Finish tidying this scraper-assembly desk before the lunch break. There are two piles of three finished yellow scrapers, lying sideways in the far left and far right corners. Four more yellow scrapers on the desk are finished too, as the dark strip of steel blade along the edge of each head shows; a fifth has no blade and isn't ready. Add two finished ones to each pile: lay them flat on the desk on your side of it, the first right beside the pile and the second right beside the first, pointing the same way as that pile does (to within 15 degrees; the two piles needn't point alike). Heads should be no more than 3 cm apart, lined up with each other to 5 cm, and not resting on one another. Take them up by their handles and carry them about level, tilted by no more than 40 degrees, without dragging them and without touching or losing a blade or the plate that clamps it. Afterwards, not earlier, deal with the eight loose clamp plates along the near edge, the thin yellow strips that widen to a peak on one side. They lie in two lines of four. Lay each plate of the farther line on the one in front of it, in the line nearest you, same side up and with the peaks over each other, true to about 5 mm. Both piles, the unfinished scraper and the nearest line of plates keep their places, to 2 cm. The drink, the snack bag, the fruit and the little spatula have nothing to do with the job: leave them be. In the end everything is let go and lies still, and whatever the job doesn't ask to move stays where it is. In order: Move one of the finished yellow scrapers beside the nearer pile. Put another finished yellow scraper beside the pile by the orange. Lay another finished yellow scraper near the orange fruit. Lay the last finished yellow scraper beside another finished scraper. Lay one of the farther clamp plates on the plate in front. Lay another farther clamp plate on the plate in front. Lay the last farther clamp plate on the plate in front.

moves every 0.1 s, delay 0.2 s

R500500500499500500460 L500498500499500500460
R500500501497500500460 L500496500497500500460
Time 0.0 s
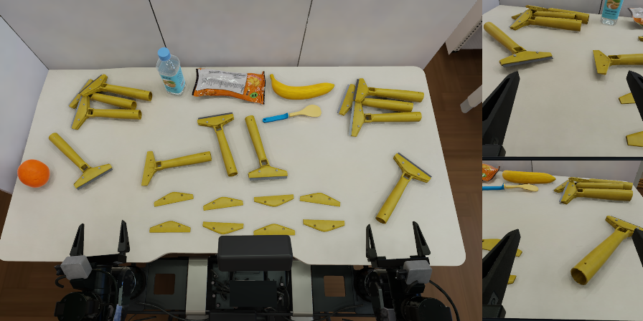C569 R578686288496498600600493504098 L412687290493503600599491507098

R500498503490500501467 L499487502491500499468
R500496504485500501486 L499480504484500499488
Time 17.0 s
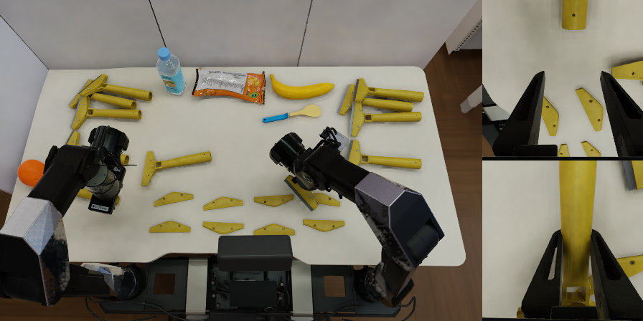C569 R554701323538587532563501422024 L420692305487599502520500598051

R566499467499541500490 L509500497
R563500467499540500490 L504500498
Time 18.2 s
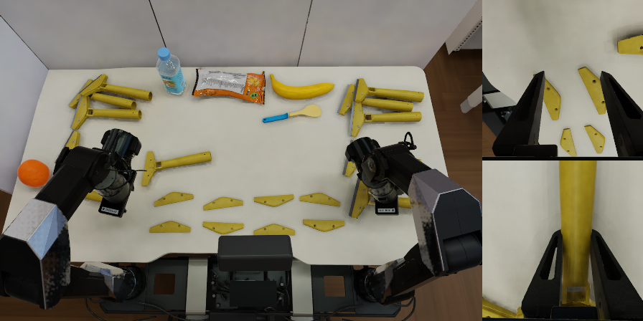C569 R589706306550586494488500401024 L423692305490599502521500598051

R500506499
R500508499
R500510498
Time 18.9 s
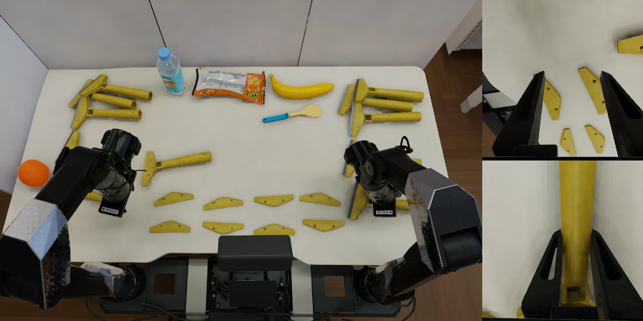C569 R589710305550586494487501401027 L423692305490599502521500598051

R500501499500500500521
hold
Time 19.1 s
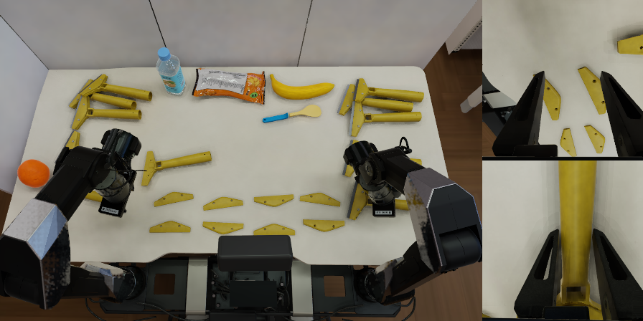C569 R589711305550587494487501401047 L423692305490599502521500598051

R500495500 L504500500500499499500
R500490500 L508500500
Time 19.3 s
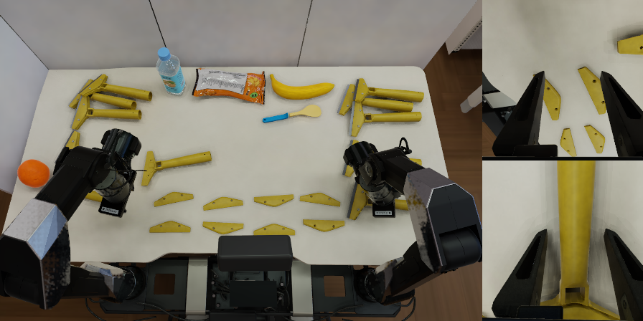C569 R589711305550587494487500401051 L423692305490599502521500598051

R498479501500500501500 L525501501500496499500
R495470502 L541501502500493498500
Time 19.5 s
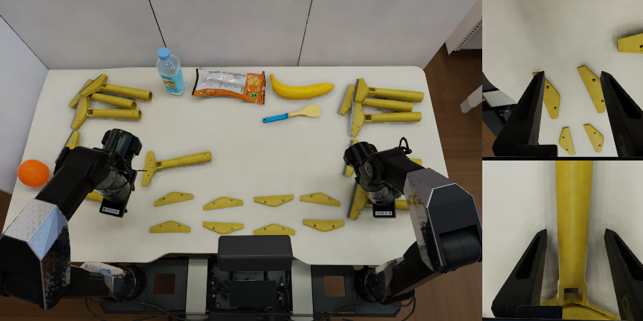C569 R589708304550586493487499401051 L426691305491600502518499598051

R477476505503500508500 L559502503500493497500
R461487507504500514500 L568502503499492497500
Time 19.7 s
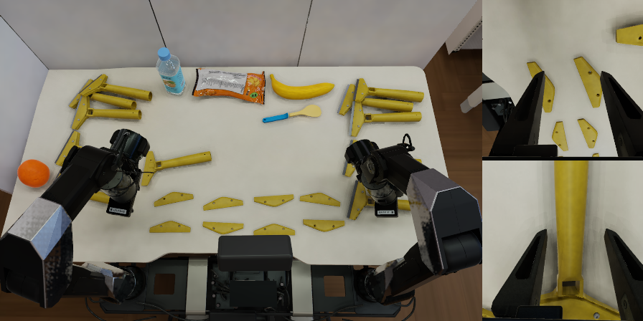C569 R589704304550586492487498401051 L432691305492600502512499599051

R443495509504500519500 L572504503499493497500
R432498510504500522500 L572507503498492498500
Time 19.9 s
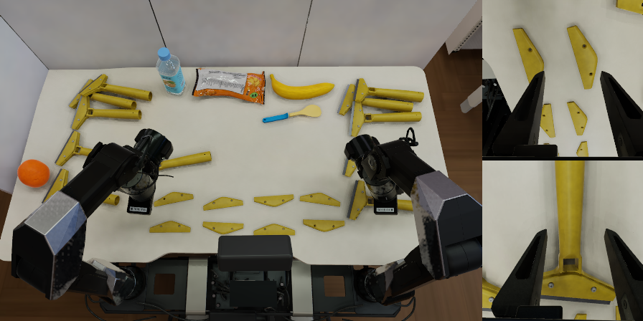C569 R578701306537593494485500401051 L448691306496600502502498600051

R429500510504499522500 L569518502498492498500
R431500509504499522500 L566529503498493498500
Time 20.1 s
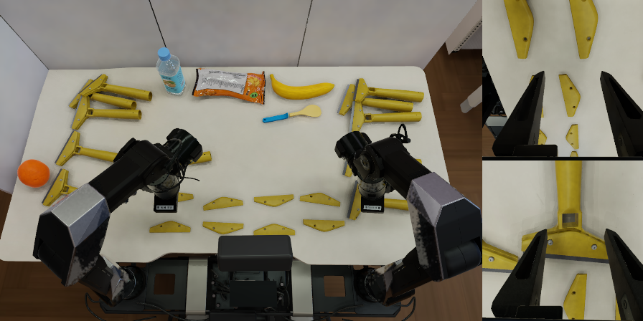C569 R568701307525597496484500401051 L459691307498600502496498600051

R448507507503499517500 L548536502498495499500
R465513506503499511500 L533538502499497500500
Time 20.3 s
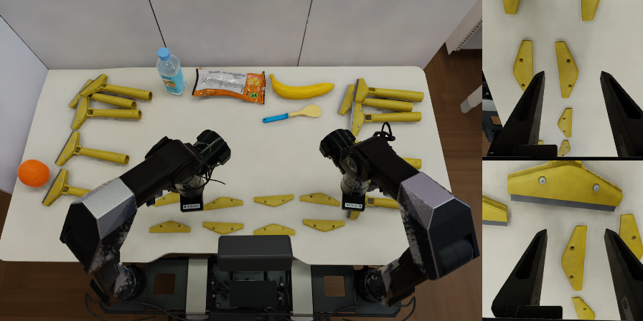C569 R552702309507600499484500401051 L474697307500600501488499599051

R483514502501500505500 L514527500
R494511499 L505516500
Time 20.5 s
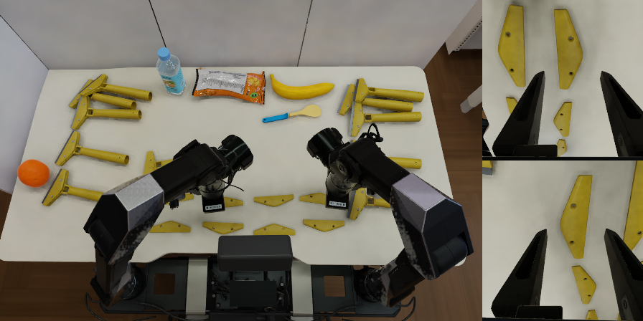C569 R547703310501600501484501401051 L479702308500600500486500599051

R499505499 L501506500
R499502499 L500503501
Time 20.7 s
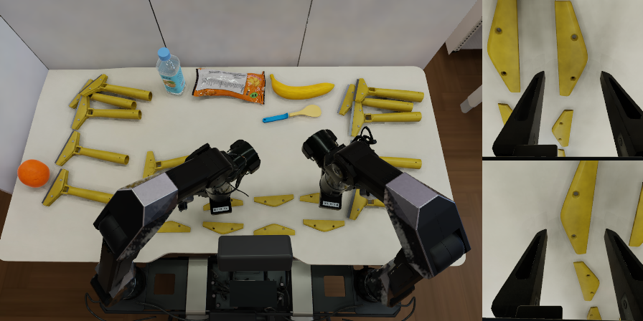C569 R545706310500600501484501401051 L480706308500600500486500599051

hold
hold
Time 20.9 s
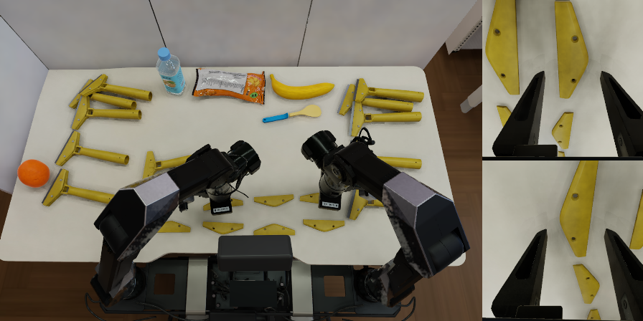C569 R545706310500600501484501401051 L480706308500600500486500599051

hold
hold
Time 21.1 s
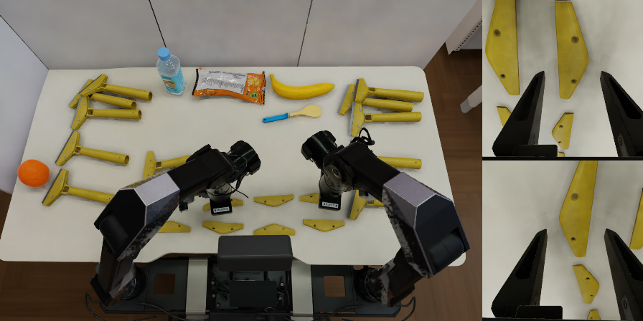C569 R545706310500600501484501401051 L480706308500600500486500599051

hold
hold
hold
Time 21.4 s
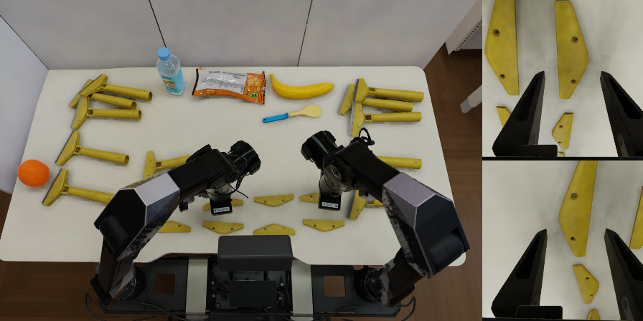C569 R545706310500600501484500401051 L480706308500600500486500599051

R500504500 L500504500
R500509500 L500508500
R499513500 L499512501
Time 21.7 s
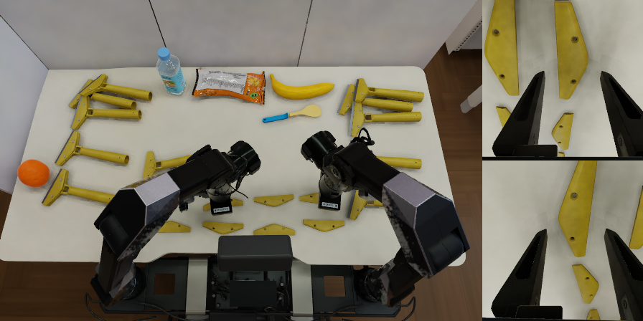C569 R545707310499600501484501401051 L480707308500600500486500599051

R499514500 L499513502
R500512499499500500493 L499512501500500500493
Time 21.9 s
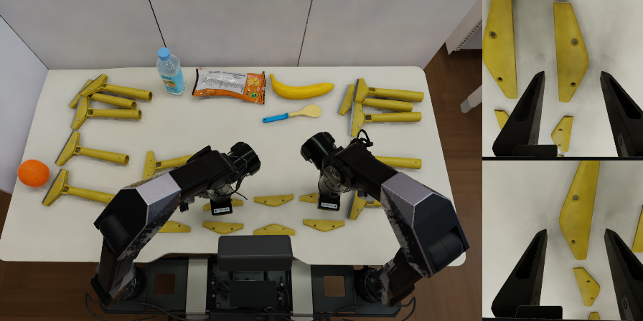C569 R545709310499600501484501401051 L480709308500600500486500599051

R501510499499500500493 L499510500500500500493
R501508500500500499489 L499507500500500500489
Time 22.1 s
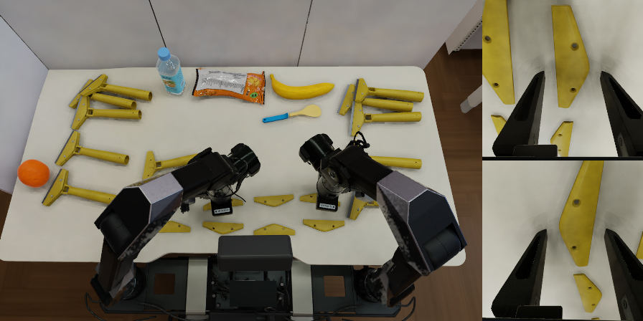C569 R545712310499600500484500401047 L480712308501600500486500599047

R500506500500500499492 L499506500500500500493
R500504500500500500475 L499505500499500501476
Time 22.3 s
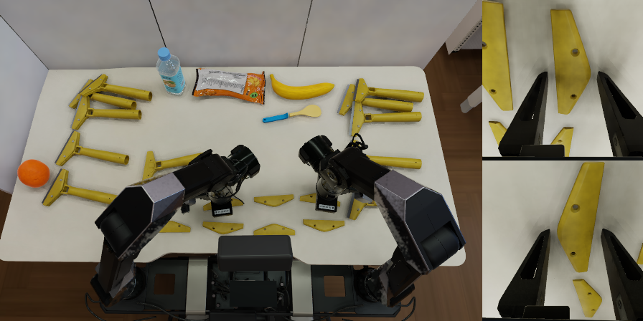C569 R545713309499600500484500401041 L480712308501600501486500599041

R501504502500500500479 L499505500499500501479
R501504503501500499488 L499505500499500501488
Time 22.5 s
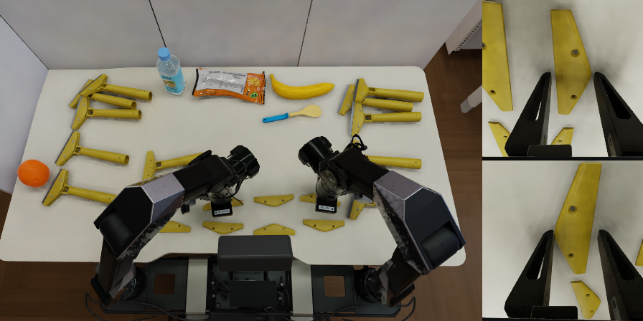C569 R544713309499600500484500401030 L480712308501600501486499599030

R501504502500500499489 L499504500499500501489
R501500502500500499489 L499501500499500501489
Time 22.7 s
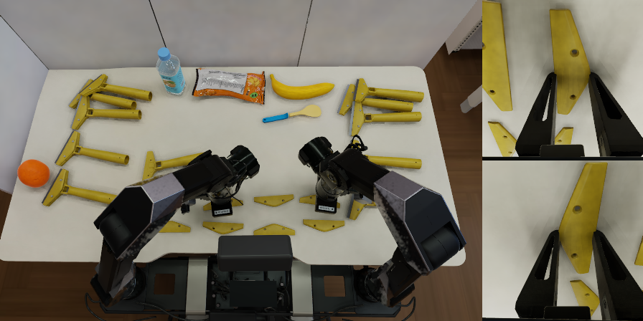C569 R544713309499600500484500401029 L480712308501600501486499599029

R501497502500500499489 L499497500499500501489
R501489502 L499489500
R501482501 L498482500500501501490
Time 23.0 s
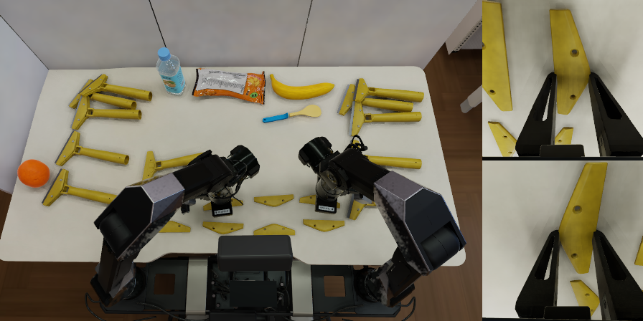C569 R544713309499600500484500401029 L480712308501600500487500599029

R500486501501490500490 L500485500500512500490
R500492501502480500490 L501491500501521499490
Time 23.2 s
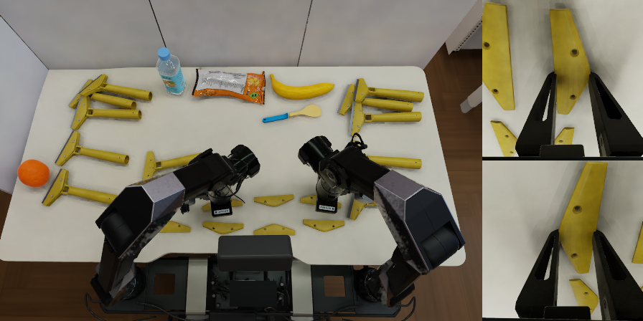C569 R545710309500600498484498401029 L480710308499600499487501599029

R502497498501465500490 L500496498500535499490
R502498496501454500490 L500497496500547499490
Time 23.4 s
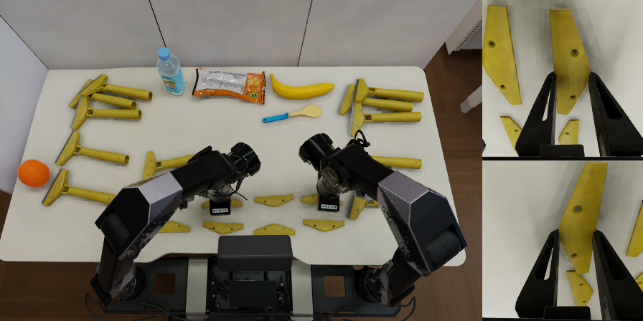C569 R545708309500600500507500400029 L480709308500600499511501599029

R501498495500450500490 L501497495501551499490
R501499494500449500490 L501497494500552499490
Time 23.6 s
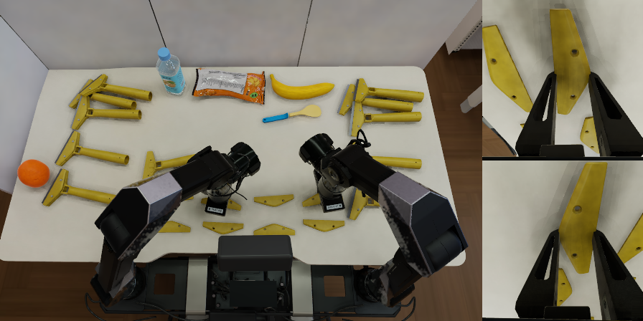C569 R545708309500600500533500405029 L480708307500600499537501593029

R501499494500448500490 L502497494500553499490
R502499494501448500490 L501497494501553499490
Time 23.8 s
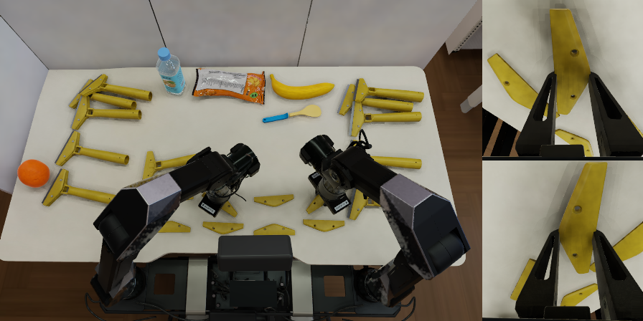C569 R545708308500600500566500425029 L480708306500600499570501572029

R501499495501448500490 L501497493501553500490
R501499494500448500490 L501497493501553499490
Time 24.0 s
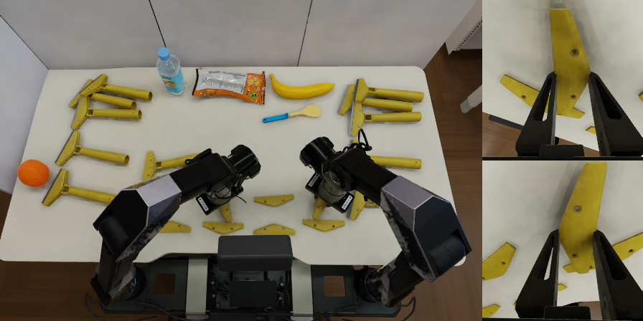C569 R545708306500600500594500465029 L480708305500600499596501529029

R501499494500448500490 L501497494500553499490
R501499494501448500490 L501497495500553499490
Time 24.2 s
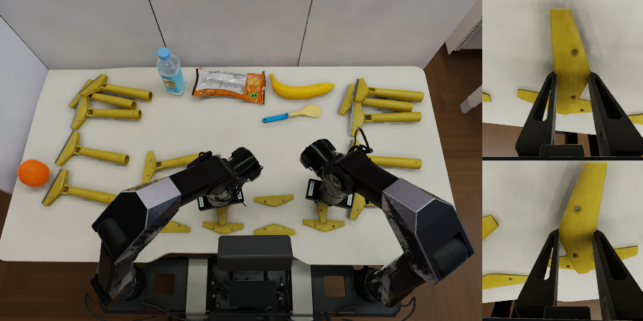C569 R545708305500600500600500494029 L480708304500600499600500499029

R501498495501448500490 L501497494501553500490
R501498495500448500490 L501497493501553500490
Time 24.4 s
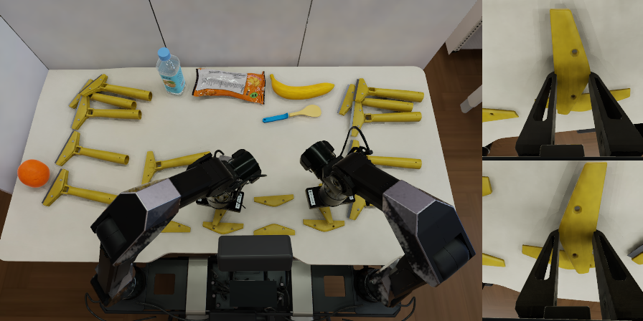C569 R545708304500600500591500542029 L480708303500600499588500452029

R502499494500448500490 L502497494500553499490
R502499494500448500490 L501497495500553499490
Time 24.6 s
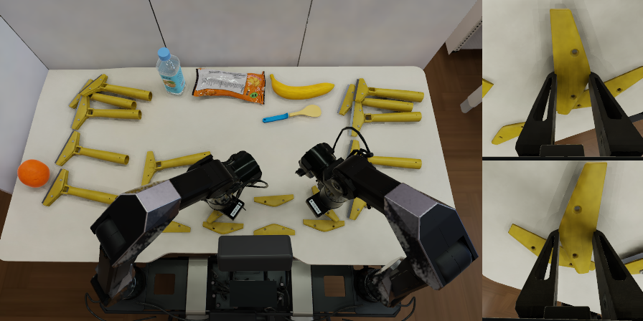C569 R545708303500600500567500574029 L480708302499600499562500421029

R502500494501455500490 L501499495500546499490
R501502496501461500490 L501500495501540499490
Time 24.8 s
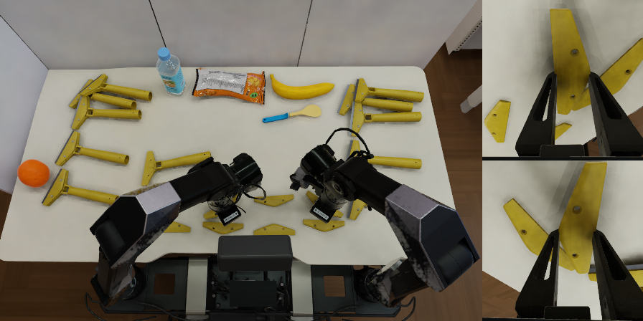C569 R546708302500600500536500593029 L480708301499600499528499404029

R501503497500475500490 L501501497501525499490
R501503499500488500490 L501500498500512499490
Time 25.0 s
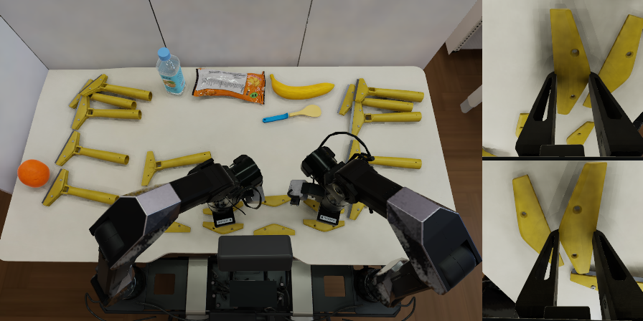C569 R546708301500600500515500599029 L480709301500600499506499400029

R500501500500495500490 L501499499500505499490
hold
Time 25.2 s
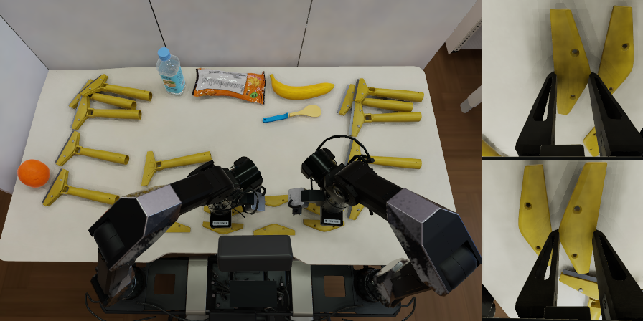C569 R546709301500600500505500600029 L480709300500600499496499400029

L501498499
L501498499
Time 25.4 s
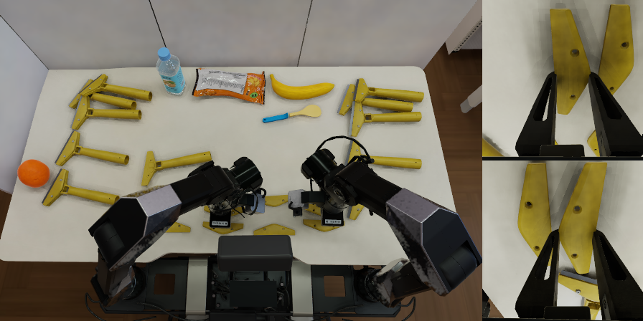C569 R546709301500600500505500600029 L480709300500600499496499400029

L501498500
L501498500
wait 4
R501500497 L500500497
R501500494 L499500494
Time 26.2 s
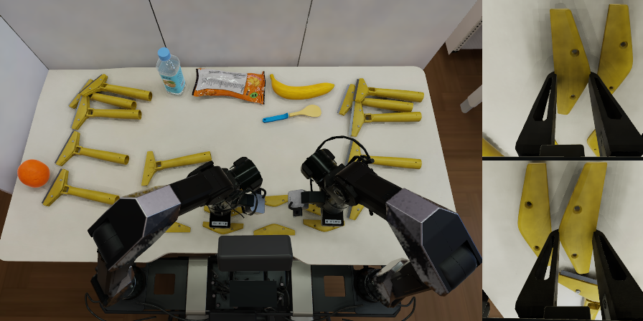C569 R546709300500600500504500600029 L480709300500600499495499400029

R501500486 L498500485
R501501478 L498501477500499501490
R501502477501501500490 L498501475
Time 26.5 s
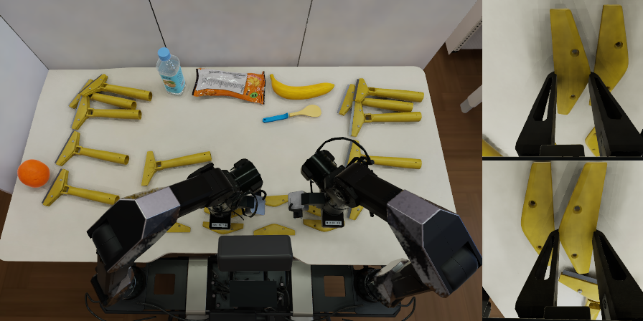C569 R546709297500600500504500600029 L480709296500600499496499400029

R501503481 L498502479
R500504489 L498503489
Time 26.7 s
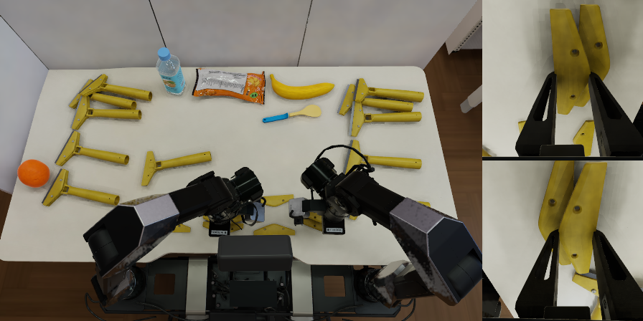C569 R546709294500600500505500600029 L480709293499600499496499400029

R500505495 L499503496
R500504499500500500523 L500503500501499501523
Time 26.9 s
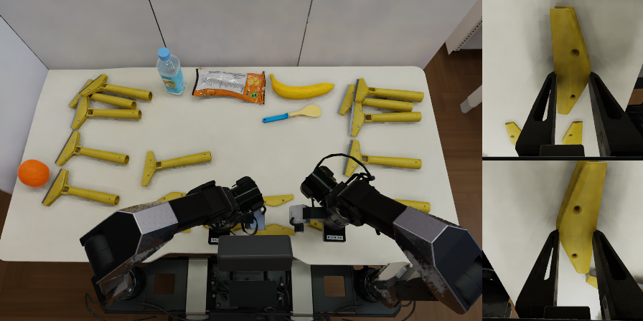C569 R546710291500600500505500600029 L480710290499600499496499400029

R501502500500500500523 L500502500501499501523
R500501501500500500516 L500502500500500500516
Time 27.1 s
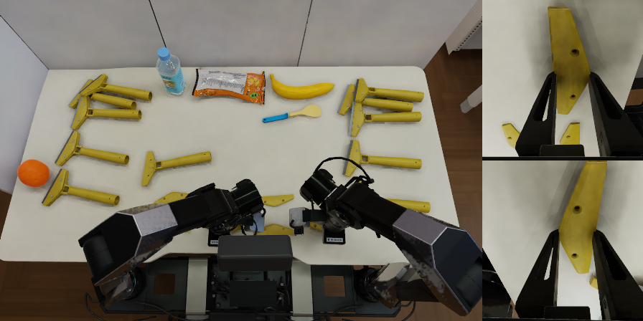C569 R546711291500600500505500600042 L480710289499600499496499400042

hold
R500497500 L499497501
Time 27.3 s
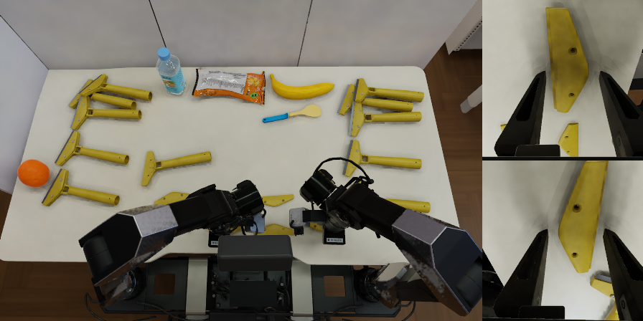C569 R546711291500600500505500600051 L480710289500600499496499400051

R500494500 L499493501
R498489501 L497489502
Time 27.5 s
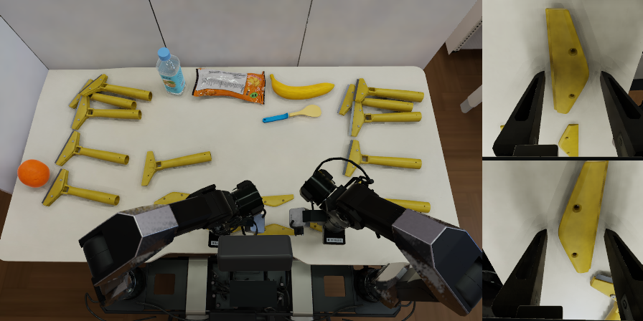C569 R546711290500600500505500600051 L480711289499600499496499400051

R496485504 L495486504500499500500
R481489512501499501500 L479490515500495500500
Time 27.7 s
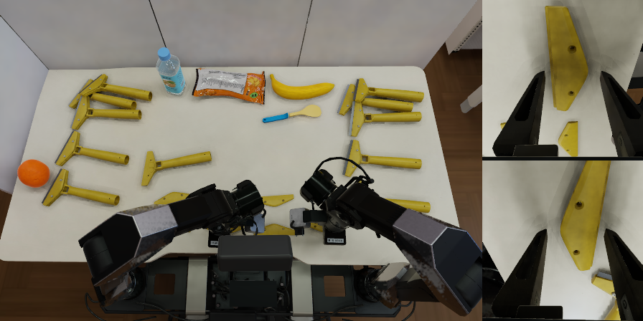C569 R546709290501600499505501600051 L479708289499600499496499400051

R467495518501497501500 L465495525501492499500
R450500527500494500500 L447498536500487500500
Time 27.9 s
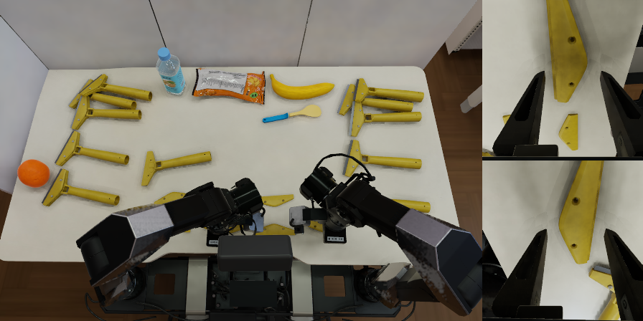C569 R544706292500600500504500600051 L477706291499600499496499400051

R440501532499493500500 L439498541501486499500
R441502533500494500500 L440499541501485499500
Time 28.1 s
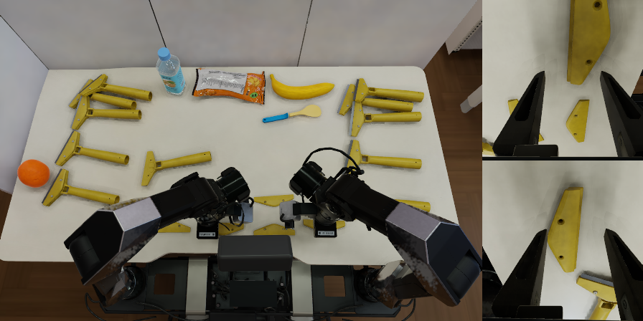C569 R536706296500600500500500600051 L468706297499600499503499400051

R447502529500495500500 L445499536501486499500
R466501518500497500500 L464499524500490500500
